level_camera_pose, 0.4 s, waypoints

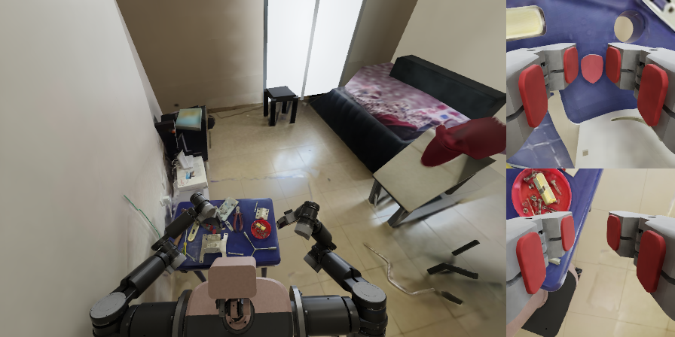R 143 1072 543, -14 94 31, 92 1 38, 43. L -275 1217 578, 3 100 9, 96 0 -30, 36. Camera 1225, -2 74 67, 100 3 0
R536768386486594531592501538043 L431804395503600509596500470036

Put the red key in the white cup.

R536768386486594532592501538045 L431804394503600508596500471033
